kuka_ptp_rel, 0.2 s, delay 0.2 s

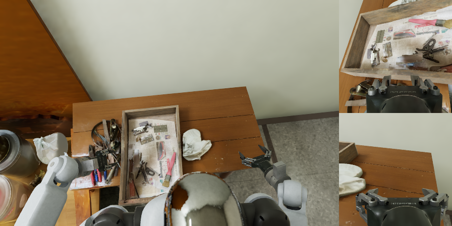R joints -120 74 72 136 19 -33 -38, 305 -346 125, 80 19 -57, 25 -97 1, 102. L joints 139 -30 -86 -130 -12 10 55, 300 290 124, 37 -47 -80, -93 -15 -34, 47. Camera -1 56 1182, 44 -3 -90, -6 -100 0

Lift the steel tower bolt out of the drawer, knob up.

L: PTP_REL {A1 -0.11, A2 5.00, A3 -0.85, A4 0.05, A5 1.87, A6 -1.61, A7 2.58}
L: GRIP(47.3)
